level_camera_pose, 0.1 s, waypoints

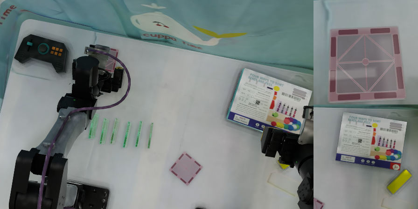R 309 784 -1, 9 89 46, 99 -2 -17, 93. L -160 1062 207, 13 78 61, 98 1 -21, 92. Camera 1087, 1 100 9, 100 -1 0
R577696250509589546599498483093 L460765302513578561598501479092

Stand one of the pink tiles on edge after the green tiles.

R577696250509588546599498483093 L461767304512578561598501480093
